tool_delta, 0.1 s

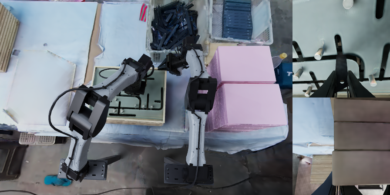R 70 844 416, -76 64 3, -3 1 -100, 6. L -68 813 264, -9 99 -6, 98 8 -18, 17. Camera 1006, -1 96 28, 100 1 0

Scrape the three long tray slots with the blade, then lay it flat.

R500500500500500500494 L496517499495498501483
